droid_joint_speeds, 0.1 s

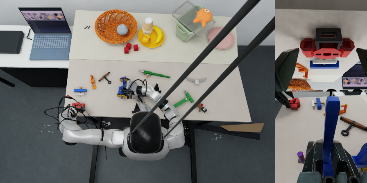R joints -50 -12 36 11 23 24 39, 288 131 76, 12 93 -35, 99 -13 0, 10. L joints -7 118 -60 7 75 0 28, 186 399 29, 50 1 -86, -1 100 0, 81. Camera -37 39 1046, 31 0 -95, 1 -100 1

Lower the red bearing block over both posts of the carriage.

[0.00, 0.00, 0.00, 0.00, 0.00, 0.00, 0.00, 1.00, -0.02, -0.15, 0.10, 0.09, 0.10, -0.09, -0.07, 0.00]
